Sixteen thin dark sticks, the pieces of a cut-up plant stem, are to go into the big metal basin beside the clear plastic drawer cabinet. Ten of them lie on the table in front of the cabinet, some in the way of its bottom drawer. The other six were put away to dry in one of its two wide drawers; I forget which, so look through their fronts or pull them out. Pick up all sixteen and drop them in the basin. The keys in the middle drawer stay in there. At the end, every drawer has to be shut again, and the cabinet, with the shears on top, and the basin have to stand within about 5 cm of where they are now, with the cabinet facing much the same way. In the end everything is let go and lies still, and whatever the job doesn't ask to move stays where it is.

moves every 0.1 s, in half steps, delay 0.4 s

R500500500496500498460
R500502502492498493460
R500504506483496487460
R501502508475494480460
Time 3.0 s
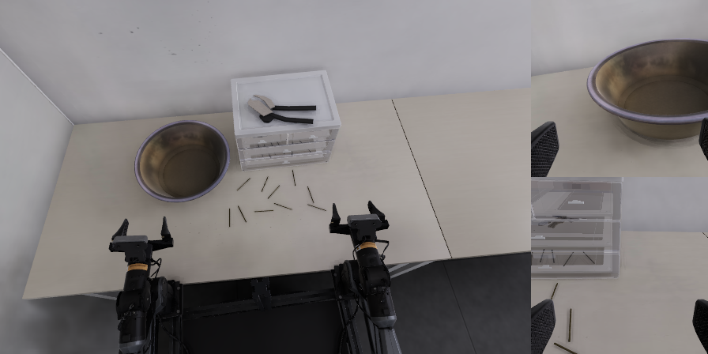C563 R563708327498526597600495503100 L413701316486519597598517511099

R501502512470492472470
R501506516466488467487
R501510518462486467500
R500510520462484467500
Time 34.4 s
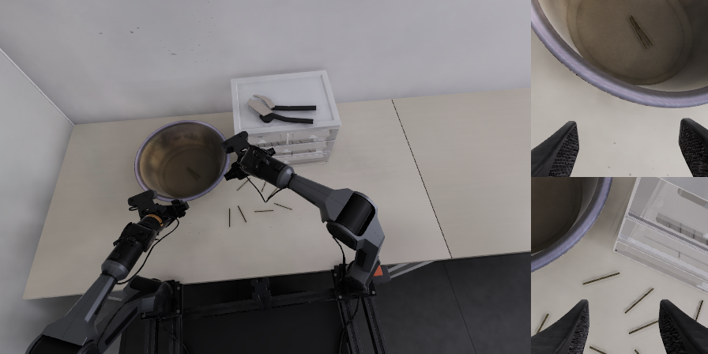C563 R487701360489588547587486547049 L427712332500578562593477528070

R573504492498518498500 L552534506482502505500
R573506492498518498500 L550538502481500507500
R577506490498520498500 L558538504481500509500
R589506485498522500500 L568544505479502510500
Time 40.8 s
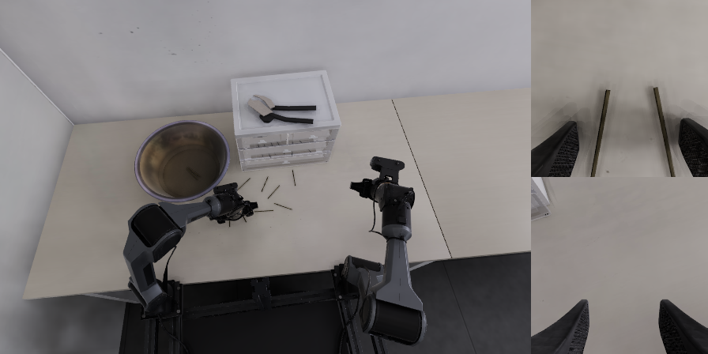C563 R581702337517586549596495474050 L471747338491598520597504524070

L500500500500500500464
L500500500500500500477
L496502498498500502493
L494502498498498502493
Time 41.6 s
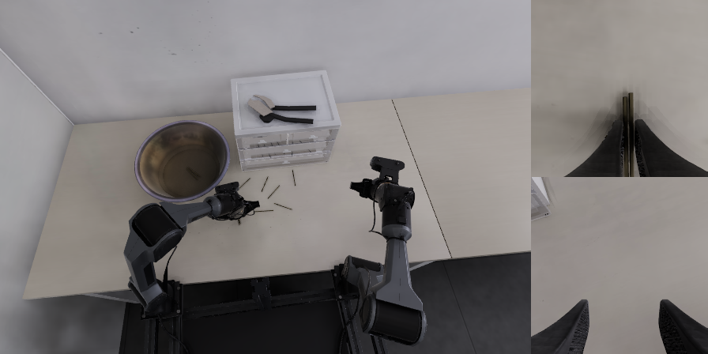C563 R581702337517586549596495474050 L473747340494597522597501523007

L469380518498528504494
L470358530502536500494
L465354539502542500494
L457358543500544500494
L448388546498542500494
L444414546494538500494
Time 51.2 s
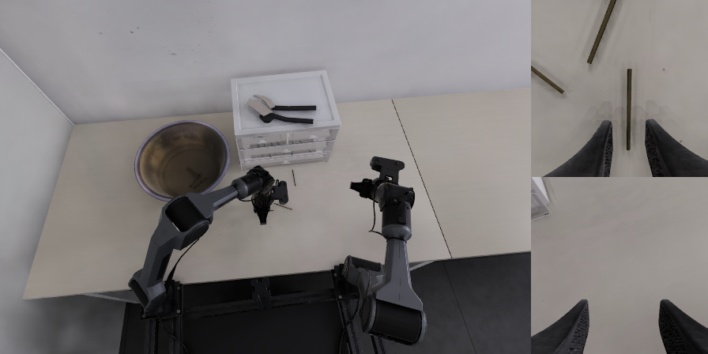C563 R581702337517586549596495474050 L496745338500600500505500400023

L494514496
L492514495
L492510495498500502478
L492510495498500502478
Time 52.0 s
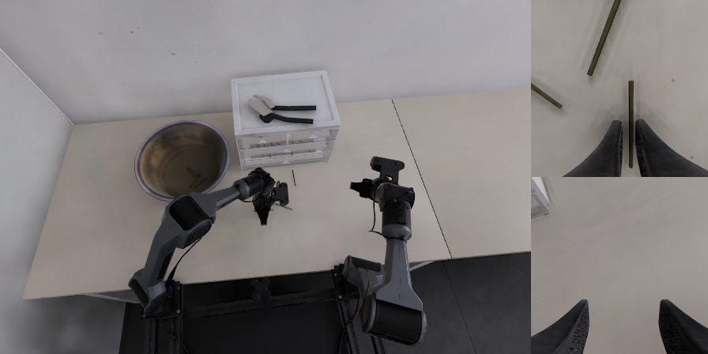C563 R581702337517586549596495474050 L497748339500600500504500400006

L492496493
L490484493
L474456500500500502497
L457426509504498498497
L438396523510494495497
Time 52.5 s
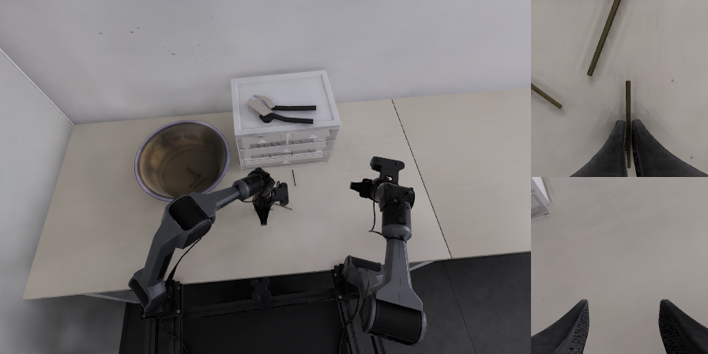C563 R581702337517586549596495474050 L497748339500600501503501400004

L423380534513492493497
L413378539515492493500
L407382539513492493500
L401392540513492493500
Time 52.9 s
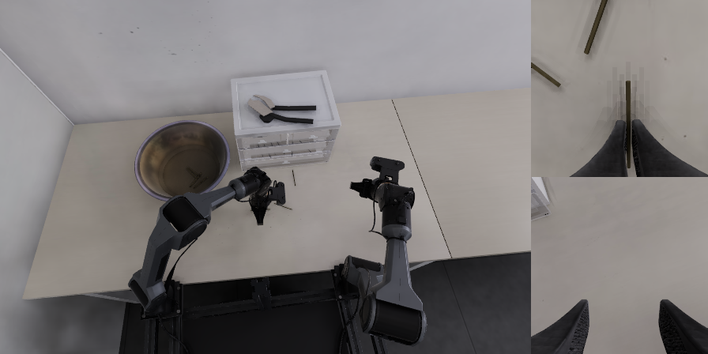C563 R581702337517586549596495474050 L493743339501600501504501400002

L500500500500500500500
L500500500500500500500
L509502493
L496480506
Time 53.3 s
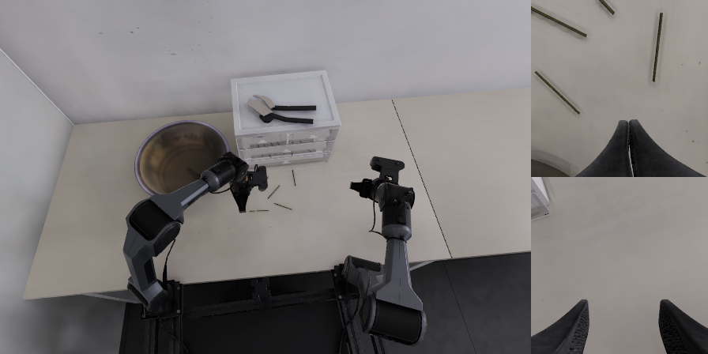C563 R581702337517586549596495474050 L479726346505600509509508401000

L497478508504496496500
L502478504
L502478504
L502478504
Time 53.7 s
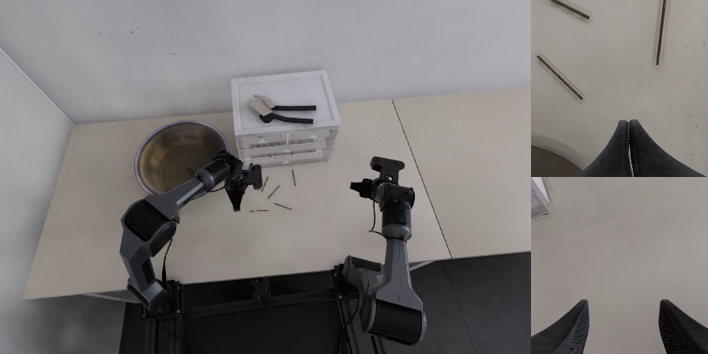C563 R581702337517586549596495474050 L477726345503600507508507401000

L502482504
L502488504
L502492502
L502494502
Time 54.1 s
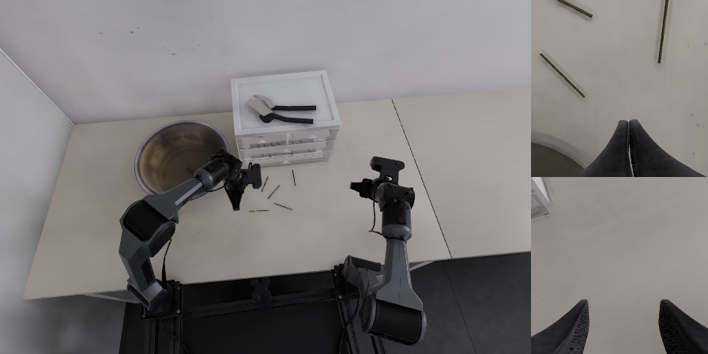C563 R581702337517586549596495474050 L476726346504600508508508401000

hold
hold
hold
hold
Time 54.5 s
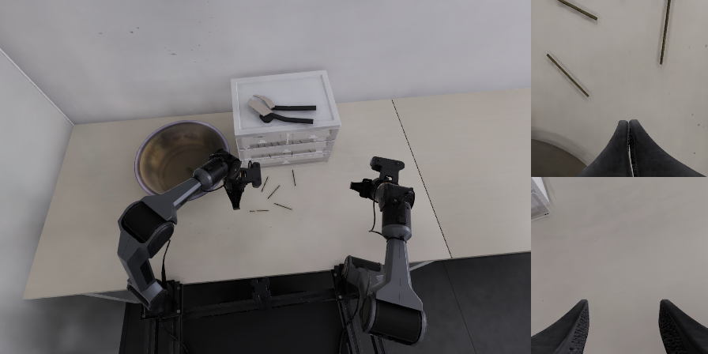C563 R581702337517586549596495474050 L477724346505599509509509401000

hold
L504508496498502500522
L510514495498502502522
L527534486494504504515
L540554479492506505500
L550570472490508505500
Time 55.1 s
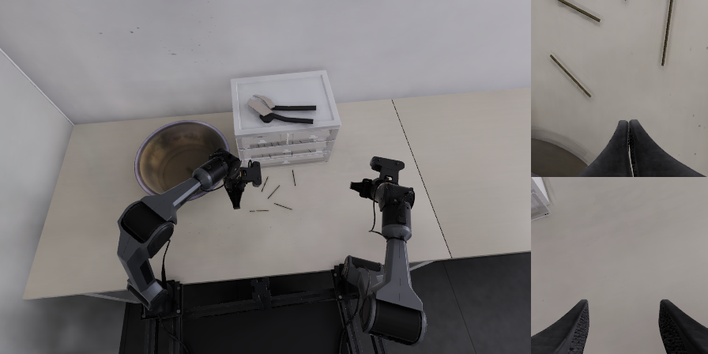C563 R581702337517586549596495474050 L477724347505599510509509401004

L550570472490508505500
L548562478492506503500
L537546485496506502500
L533540487496504502500
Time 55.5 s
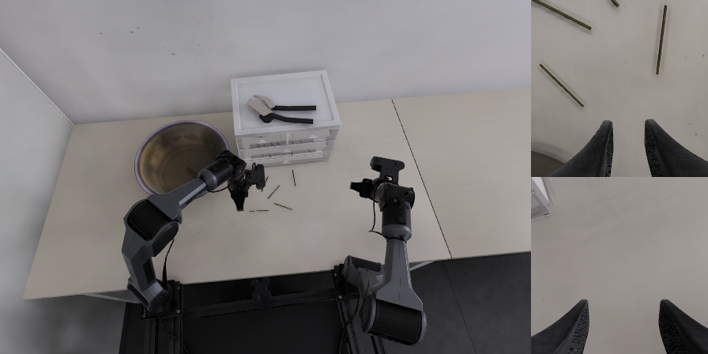C563 R581702337517586549596495474050 L480728345503600507507507400022

L529536488
L527534490496504502500
L523530490
L519526489
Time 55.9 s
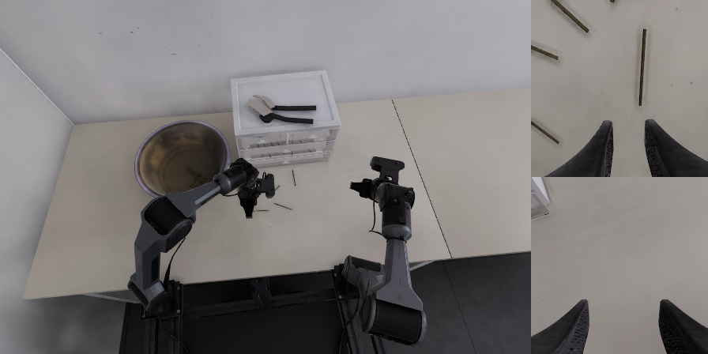C563 R581702337517586549596495474050 L486736341501600502504502400022

L517524489
L519524491498504500500
L519526491
L517524491
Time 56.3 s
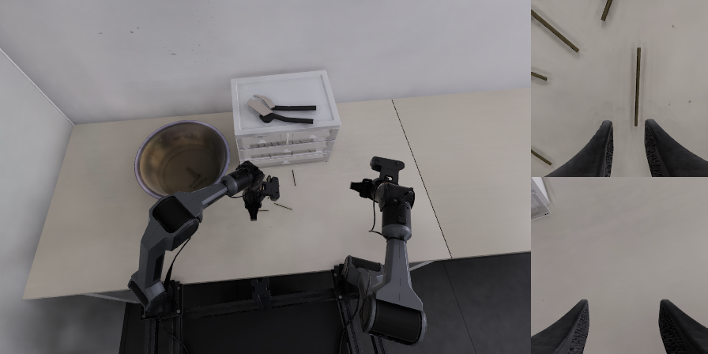C563 R581702337517586549596495474050 L489740340500600501503501400022

L513518493
L510514495
L508512497
L508512497
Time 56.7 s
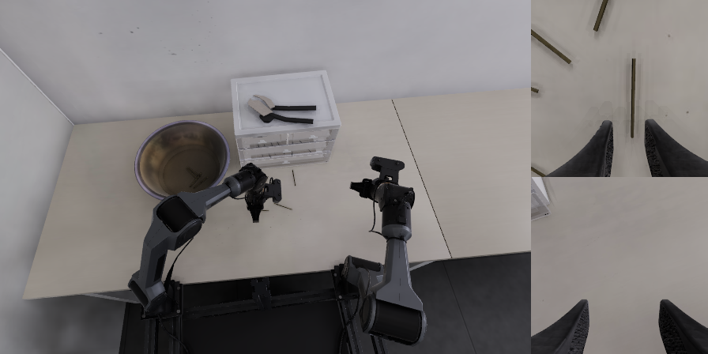C563 R581702337517586549596495474050 L491742339500600500502500400022

L506512494
L506510494
L502506496
L500504498
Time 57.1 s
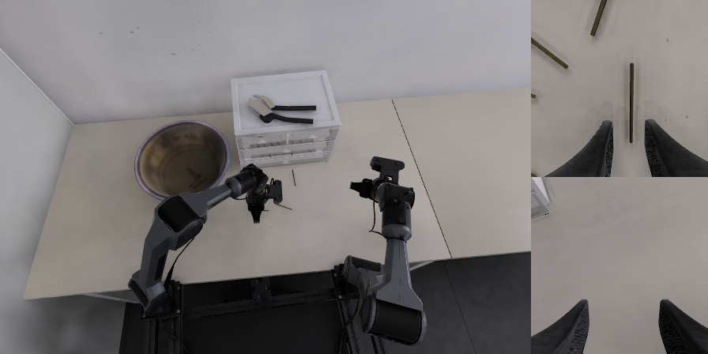C563 R581702337517586549596495474050 L491743339500600500502500400022

hold
hold
hold
hold
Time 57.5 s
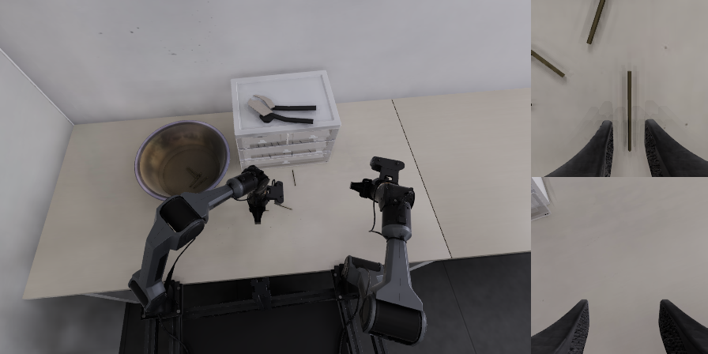C563 R581702337517586549596495474050 L493744339500600500501500400022

L496514498498500502500
L492526495
L494526498
L494522498
L496516500
L496514500
L496512500
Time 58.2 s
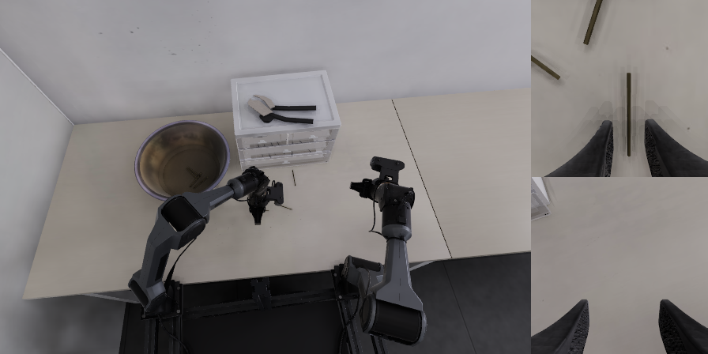C563 R581702337517586549596495474050 L492746338500600500501500400022

L496512500
L496512500
L496512500
L496512500
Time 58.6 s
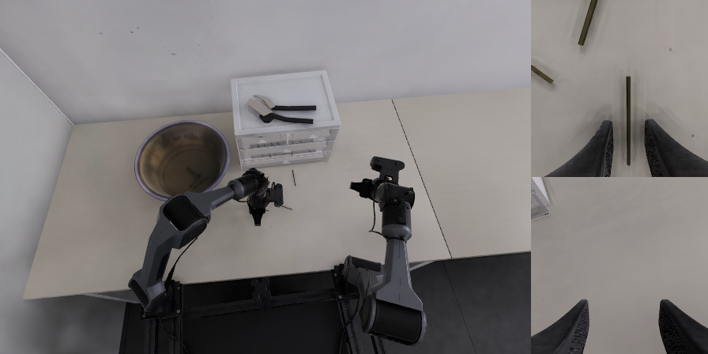C563 R581702337517586549596495474050 L492748338500600500501500400022

L496512500
L496510500500502500478
L496510500500502500478
L494510496498502502492
L494510496
L494508496
L494508496
L494496496
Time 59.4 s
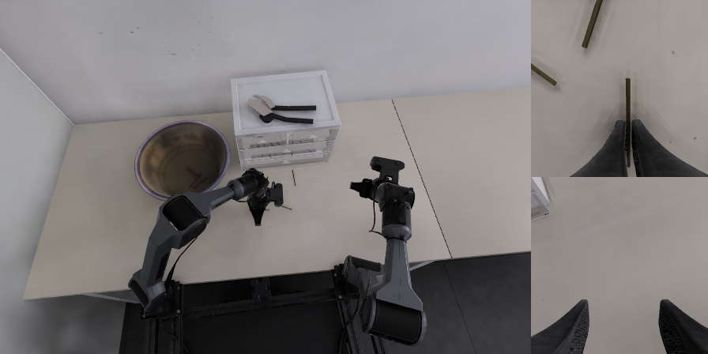C563 R581702337517586549596495474050 L493748339501600500502500400004

L494484496
L480456502500500502497
L465426507502498500497
L444394518508496497497
L428374528512494495497
L415372536514494495497
L409376535512494495497
L399386538512494495497
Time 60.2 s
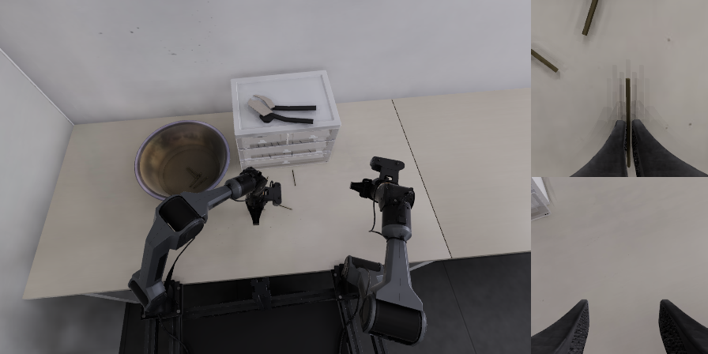C563 R581702337517586549596495474050 L490744339501600501502501400004

L395394540510494495497
L401418538508494497497
L409438535506494496497
L419448534504496494497
